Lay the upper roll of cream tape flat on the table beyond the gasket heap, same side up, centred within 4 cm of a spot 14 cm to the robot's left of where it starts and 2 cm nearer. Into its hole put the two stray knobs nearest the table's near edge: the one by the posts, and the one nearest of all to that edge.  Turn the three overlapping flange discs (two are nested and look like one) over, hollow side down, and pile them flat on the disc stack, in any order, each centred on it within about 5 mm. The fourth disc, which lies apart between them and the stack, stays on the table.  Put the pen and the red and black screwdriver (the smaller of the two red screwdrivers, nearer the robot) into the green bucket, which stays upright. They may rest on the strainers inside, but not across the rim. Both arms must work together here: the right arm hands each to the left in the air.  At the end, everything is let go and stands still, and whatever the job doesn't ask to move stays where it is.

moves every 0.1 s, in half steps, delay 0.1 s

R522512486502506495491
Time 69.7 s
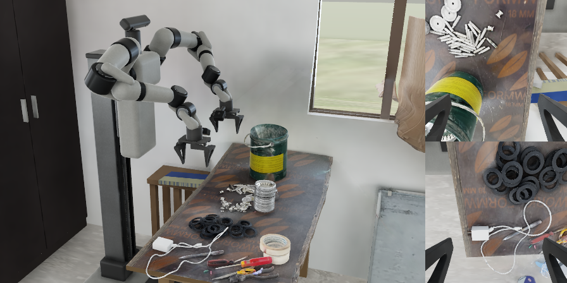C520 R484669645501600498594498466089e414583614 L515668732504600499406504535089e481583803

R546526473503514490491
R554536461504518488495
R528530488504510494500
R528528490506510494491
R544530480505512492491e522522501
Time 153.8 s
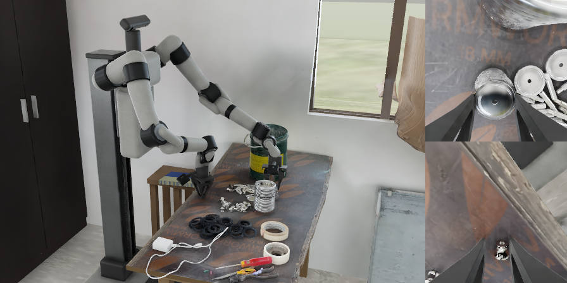C520 R488732705499600499450500587022e449640648 L564723705495598479402500521039e496631755

R500500500500500500478 L500500500500500500517
R500500500500500500490 L500500500500500500512
R500500500500500500490
R500500500500500500490
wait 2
R499474498 L500488500
R499452496 L500480500
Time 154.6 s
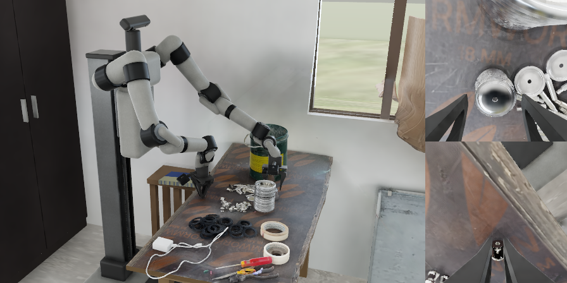C520 R488731706499600500450500587011e449640648 L564722705496598479402500521054e496631756

R503448497 L499482503
R507474485 L497480520
R503492484 L494476525
R500496489 L496478525
R502496493 L499486526
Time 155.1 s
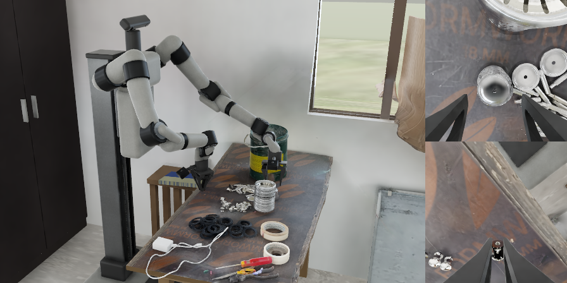C520 R488725707500600501450499587011e449638645 L564717706496598478402501521054e496630761

R502494495 L495490521
R502496495 L495490517
R502496495 L495490515
R501498496 L495492515
R501498497 L497492514
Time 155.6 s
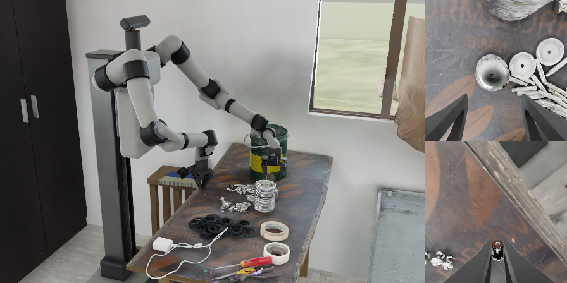C520 R488724706500600500450499587011e449638645 L564714709497598479402501521054e496629765

L497492514
L495494510
L496496508
L496500506
L494500502
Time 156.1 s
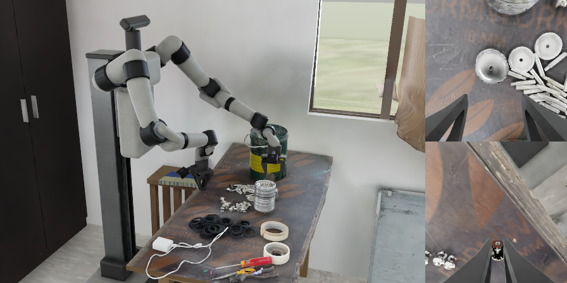C520 R488724706500600500450500587011e449638645 L564713711497598479402501521054e496628767

L494500502
L497500503
hold
hold
hold
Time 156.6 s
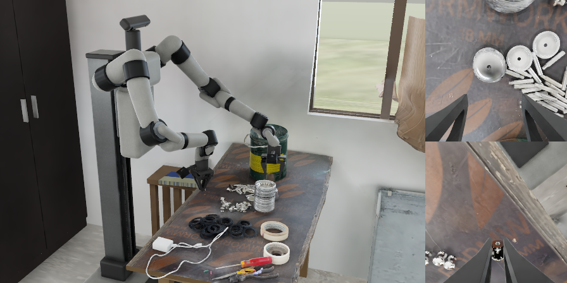C520 R488724706500600500450500587011e449638644 L563713711496598479402500521054e496628768

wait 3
R500490487499512498490 L493470505
R499480475501522496490 L486442509
R501478468500526494490 L490430514
R503482461498528494490 L491434527501502497500
R504478463500530494490 L481438530502506499500
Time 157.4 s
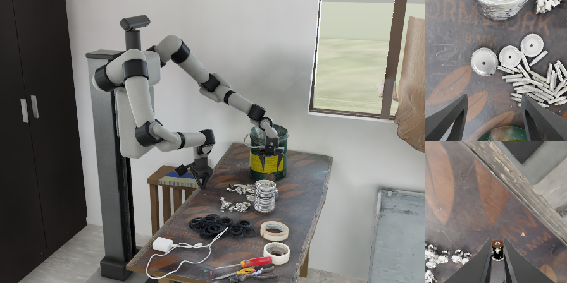C520 R488720702502600500462501592011e445636639 L560702712495598478402500522054e496623775

R505480466500526494490 L482450528
R510484462500530494490 L486452531502516499500
R517482460502536493490 L480454533502530499500
R524484455503540490490 L474452541502534499500
R520490456504540492490 L476452545501532497500
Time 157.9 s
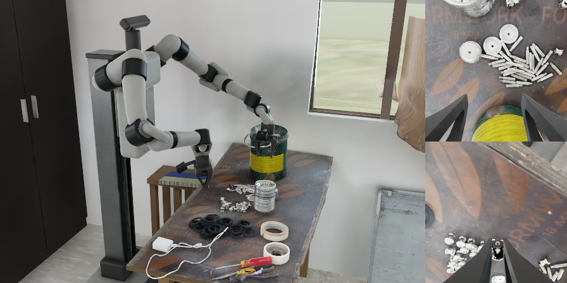C520 R493714693510600500488502599011e438633631 L554690718492598480407500537054e494614786

R520496461506540494490 L474452546501534497500
R526494461506540494490 L472454546502534499500
R531494461505540492490 L472452546502534499500
R531494461505538492490 L473452544500534500500
R529496462506538494490e484492486 L475450543500534500500
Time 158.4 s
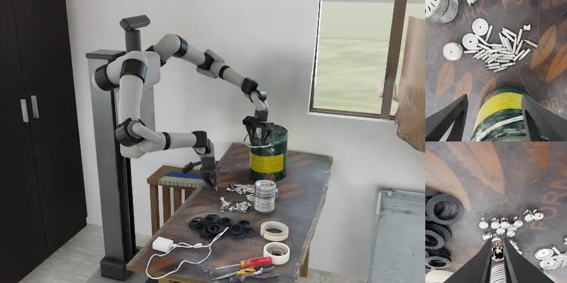C520 R501712682517599499523497597011e432631626 L546678728486598483423500564054e490602797

R528496460508540493490e485492488 L477450542501534497500
R532496459507540491490 L491466527501520497500
R538494457505540490490 L502486512
R532500465507538491490 L504498501
R529502468510536492490
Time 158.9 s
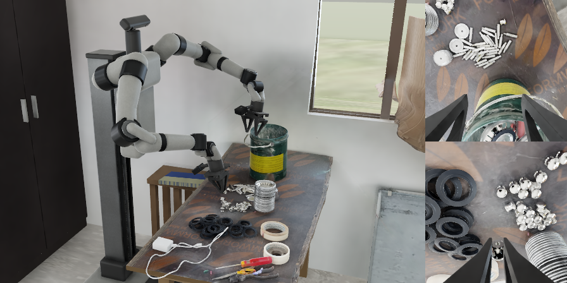C520 R511710671524597496554490584011e428631624 L542671734483598487436499577054e487595801

R531504463512538491490
R533504463514538491490 L504498499
R531508461514538491490
R531510463514536493490
R534512464516536490490
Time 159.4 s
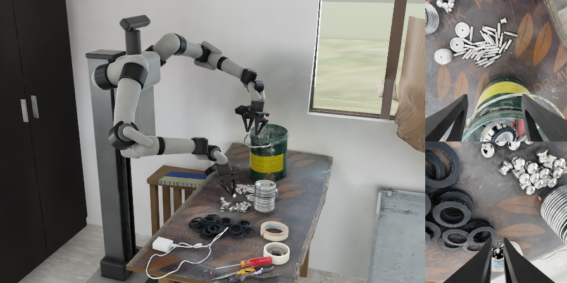C520 R520709661530595497576478561011e426634625 L542670734484598487436500577054e487595801

R535512462516538490490
R535510468516538490490
R535512468514536491490e507518514
R537510467516536490490e510516516
R538508465516536490490
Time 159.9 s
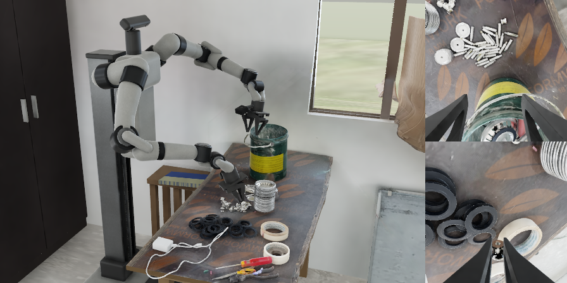C520 R529711651537593497589466531011e426638628 L542670734484598487436500577054e487595801

R543504461513538489490
R539510467513538489490
R535516474516538490490
R537516472516538490490 Le501490497
R539516473514534491490 Le501488497
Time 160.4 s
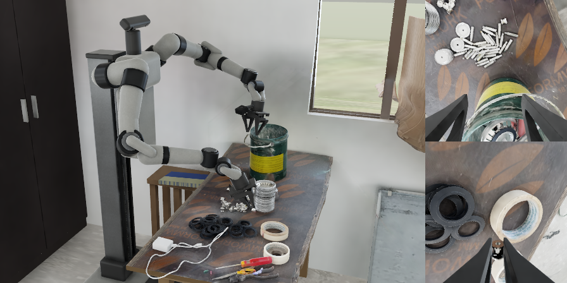C520 R539712640544590494590456497011e430643634 L542670734483598487436499577054e487595801

R543518478513534489490
R552530485508520493490 L501498496
R556538495504506499490
R555534499
R557510499
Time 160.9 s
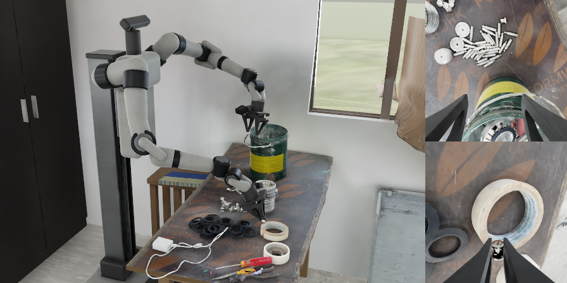C520 R549720634545589493586455477011e441646643 L542670734484598487436499577054e487594801

R545510501
R530518502
R520520501
R516514503
R518506504
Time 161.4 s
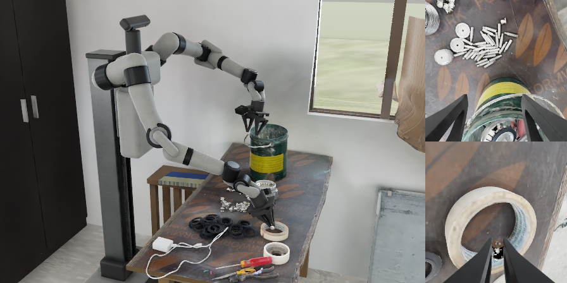C520 R556725633545589493586454477011e454642649 L542670734484598487436500577054e487594801

R518504504
R514506503
R512506504
R508506505
R508506510
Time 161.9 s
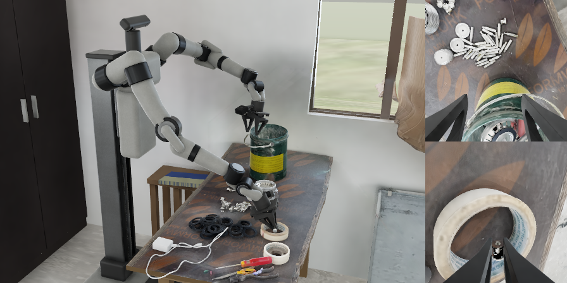C520 R558728632546589492586454477011e461637654 L542670734484598487436499577054e487594801

R506506511
R503504509499500498515
R496510512500498500515
R496508506500500500513
R496506499
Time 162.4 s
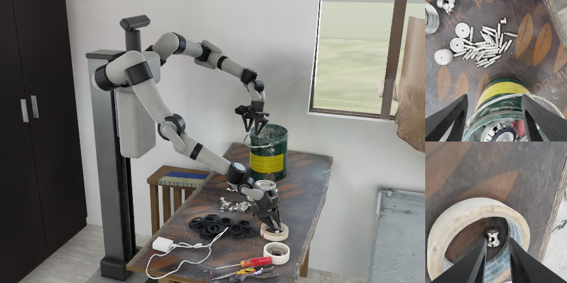C520 R560727634547588493585453478023e463637656 L542670734484598487436499577054e487594801

R496506499
R496506499
R498504501
hold
hold
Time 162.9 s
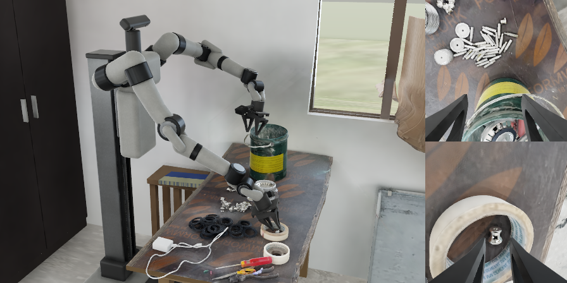C520 R559728633547588492585453477024e463637657 L542670734484598487436499577054e487594801

R501498504
hold
hold
R504496492
R503496497
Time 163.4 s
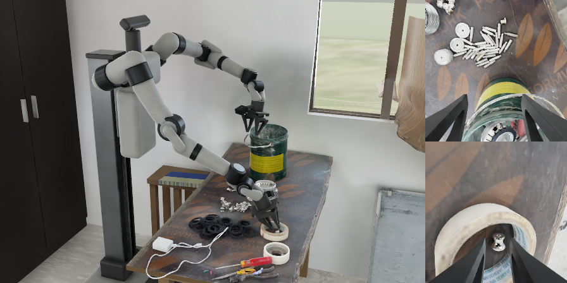C520 R559728634547588493585453477024e463637657 L542670734484598487436499577054e487594801

R501500504
R502500506
hold
hold
hold
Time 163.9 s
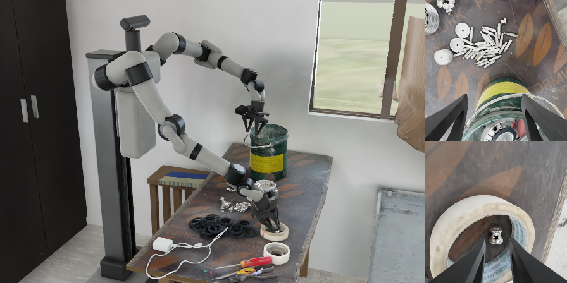C520 R559728633547588492585453477024e463637656 L542670734484598487436499577055e487594801

R503478497499498498500
R501476496
R500454477
R470434458488492502500
R442422476483476506500
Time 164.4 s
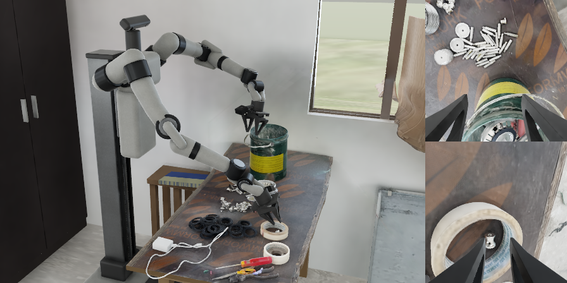C520 R560722637548587495585452480024e459634649 L542670734484598487436499577055e487594801

R432440493482474509500
R431462491482478509500
R446476504488482507500
R451482524489480504500
R451484530485478505500
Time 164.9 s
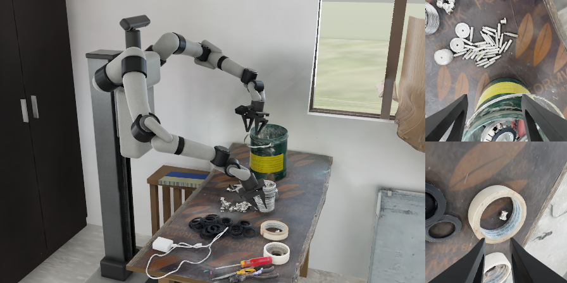C520 R546711640545589495589455506024e443628630 L542670734484598487436499577055e487594801

R460486531487480505500
R462490524489482504500
R459488528486480503500
R456492537487480505500
R455494542487478505500
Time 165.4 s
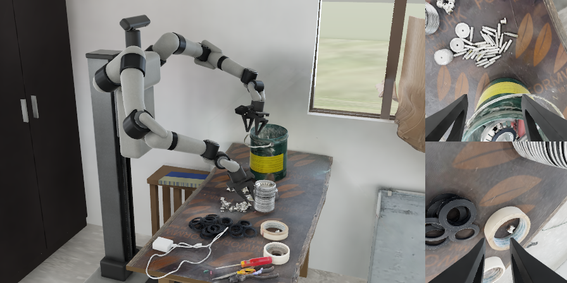C520 R535709652543590495587460528024e439623625 L542670734484598487436499577055e487594801

R456490537486478503500
R460488536486480503500
R464490541486478503500
R466490546484476504500
R474490539489480504500
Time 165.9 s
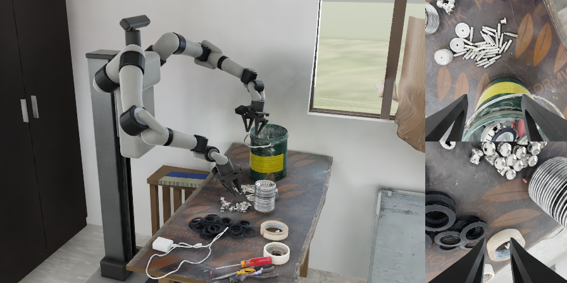C520 R523708664541591494581468549024e437620624 L542670734484598487436499577055e487594801

R487490547489478504495
R498488558484474504495
R501490557488478502500
R515492558490478502490
R527492558488476502490
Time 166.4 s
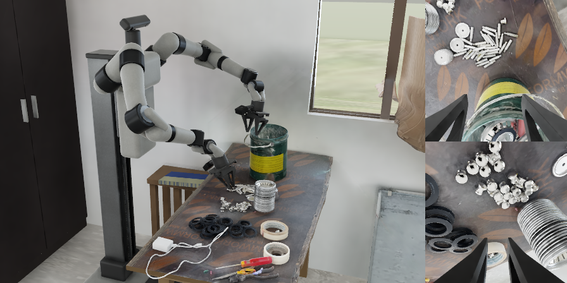C520 R519707677538592492571476567017e441619627 L542670734484598487436499577055e487594801

R526494550486478503495
R531496563489476504491
R536504559487472505491
R535502545488478502500
R540506545490480502500
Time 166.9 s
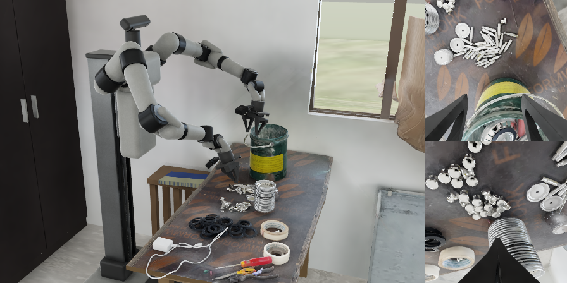C520 R525708690536593491556487582000e451621635 L542670734484598487436499577055e487594801

R548518544488480502500
R550522546488478502500
R547528547490478502500e548506570
R540538539491480503500
R534536530492482503500
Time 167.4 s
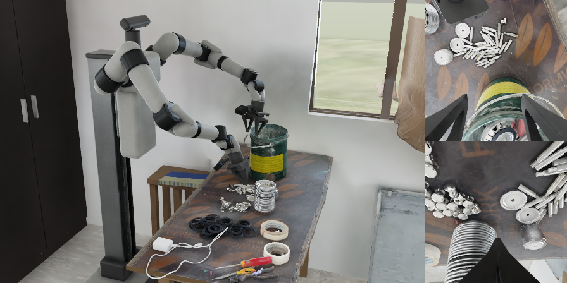C520 R535714699535593487540497591000e461623648 L542670734484598487436499577055e487594801

R523520523496490501500
R514518516
R511522507
R508526499
R507522502
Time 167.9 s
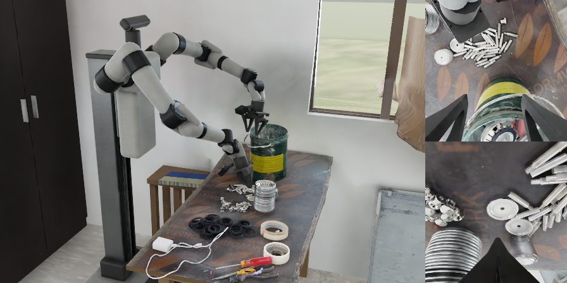C520 R539721702535593486535501594000e466625657 L542670734484598487436499577055e487594801

R508516504
R506512506
R505512502
R505510502
R507510502
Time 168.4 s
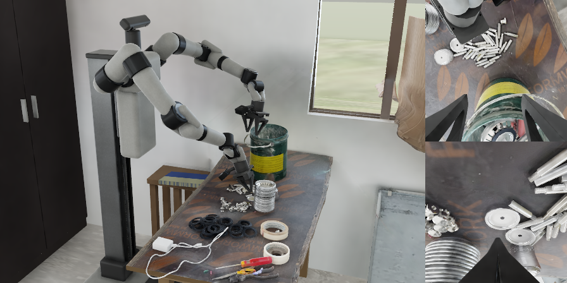C520 R540725702534593486535501594000e466627661 L542670734484598487436499577055e487594801

R505508502
R503504503
hold
hold
hold
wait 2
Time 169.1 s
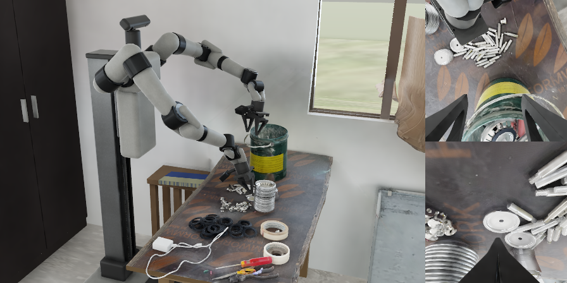C520 R541726702534593487535501594000e466628663 L542670734484598487436499577055e487594801

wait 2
R500512500
R502526499
R500532500
R499528503
R502514506
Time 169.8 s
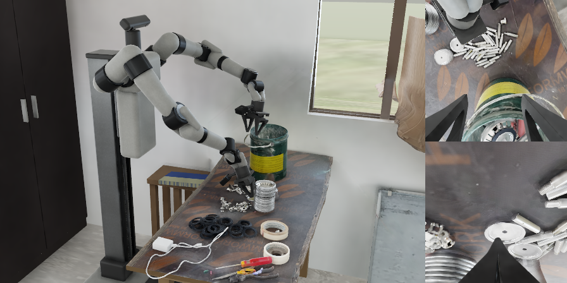C520 R541731701535593486535501594000e467629666 L542670734484598487436499577055e487594801

R502508506
R503506503
R503508501
R495508493
R489506487
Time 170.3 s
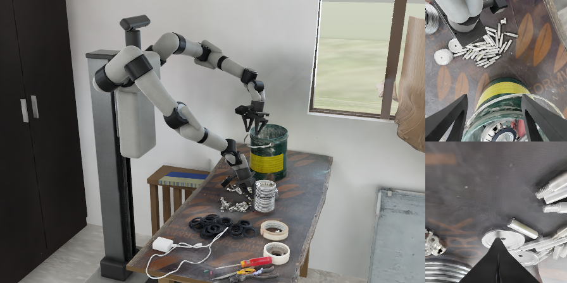C520 R543732702535593487534500594000e467630669 L542670734484598487436499577055e487594801

R491504486
R493506479
R492508477
R491508476
R493506479
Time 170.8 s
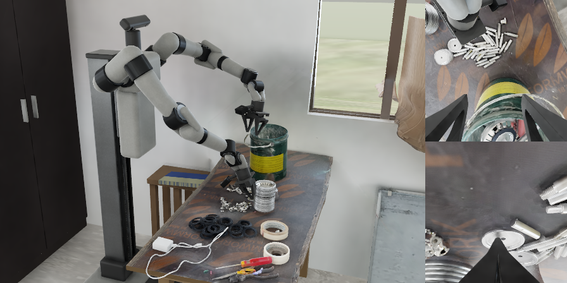C520 R542732701536593488534499594000e467630667 L542670734484598487436499577055e487594801

R491506480
R490506478
R489508476
R491508482
R491508486
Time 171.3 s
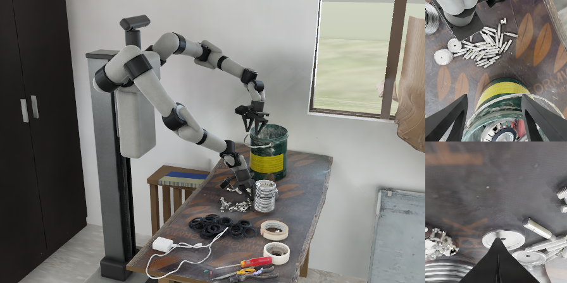C520 R542732699536593488533499594000e466630665 L542670734484598487436499577055e487594801

R491506488
R491508488
R500500500500500500500
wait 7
R500492500
R500482500
R500480500500500500519
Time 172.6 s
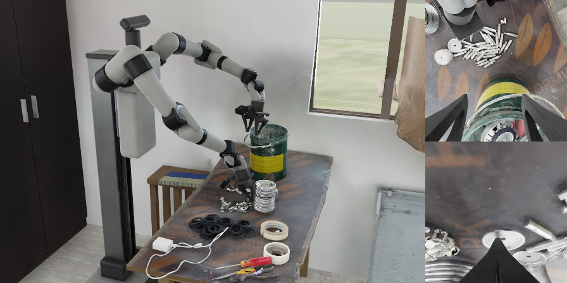C520 R541732700535593489533499594000e466629665 L542670734484598487436499577055e487594801

R506478498499500498519
R506480500499500498534
R503482503499500498521
R503482503499500498530
R505480502499500498520
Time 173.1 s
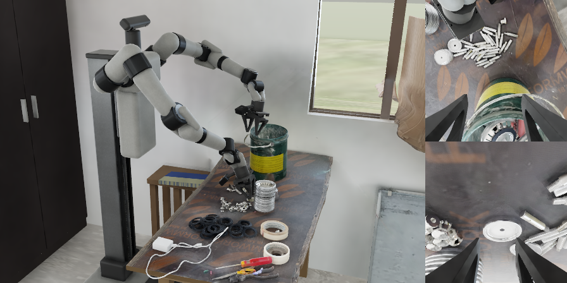C520 R540729700535593490533498594039e466628662 L542670734484598487436499577055e487594801

R506484500497502499512
R506490500
R503494503
R503494503
R503494503
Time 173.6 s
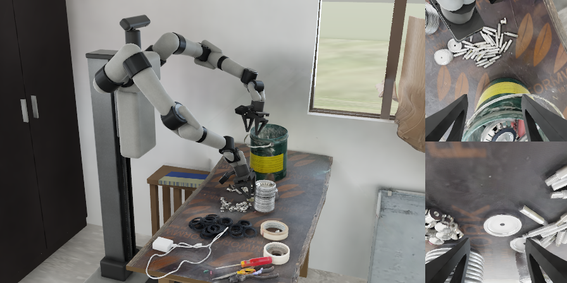C520 R541727700535593488534499594055e466628661 L542670734484598487436499577055e487594801

R504494505
R503494503
R504496501
R503496501
hold
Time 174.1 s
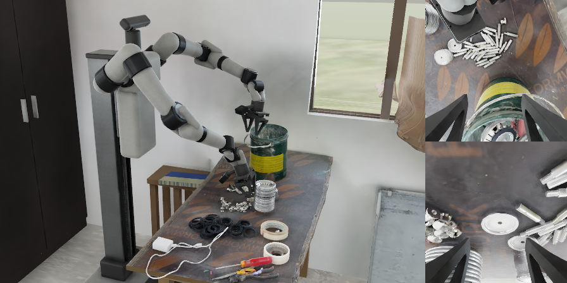C520 R541727700535593488533499594055e466627661 L542670734484598487436499577055e487594801

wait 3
R504504501500486500500
R507510502500474500500
R505514496500480500500
R502514499500490500500
R500512511502492499500
R497514510501494502500
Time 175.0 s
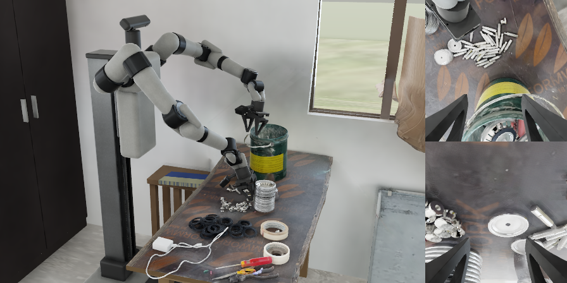C520 R542729698537592491523500597055e467627662 L542670734484598487436499577055e487594801

R494516506
R496510506
R496504508
R496504506
R496504506
